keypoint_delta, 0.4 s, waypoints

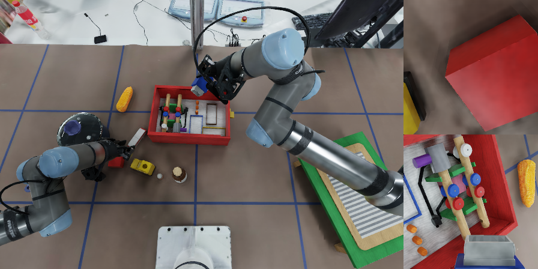R 18 534 403, -51 79 34, -72 -61 33, 50. L -295 753 239, 24 87 43, -87 -1 49, 42. Camera 788, 1 93 36, 100 -1 0

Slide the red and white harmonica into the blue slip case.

R500500500472476513529524487 L505519508498500501505499497
